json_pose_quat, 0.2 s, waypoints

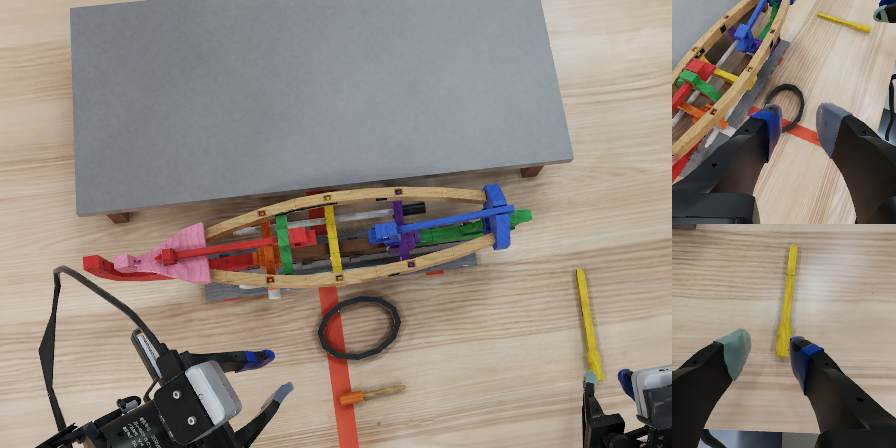R 151 -250 57, 76 4 -65, 4 -100 -1, 28. L 186 57 170, 38 -82 -43, -91 -42 0, 22. Camera 130 14 824, 26 -3 -97, -12 -99 0
{"right": {"position": [0.151, -0.250, 0.057], "rotation": [0.014, -0.908, -0.016, -0.417], "gripper": 0.028}, "left": {"position": [0.186, 0.057, 0.170], "rotation": [0.289, 0.711, -0.455, 0.451], "gripper": 0.022}}

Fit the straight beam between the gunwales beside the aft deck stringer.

{"right": {"position": [0.148, -0.253, 0.050], "rotation": [0.003, -0.912, 0.001, -0.411], "gripper": 0.027}, "left": {"gripper": 0.023}}
